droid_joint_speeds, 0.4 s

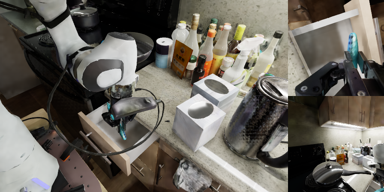R joints -9 2 -1 -167 -9 162 -74, 292 -54 4, -14 -3 -99, -95 28 13, 18. Camera 73 -393 534, 52 52 -68, 71 -71 0

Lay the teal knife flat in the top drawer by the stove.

[0.12, 0.37, -0.11, 0.08, 0.08, 0.25, 0.20, 1.00]
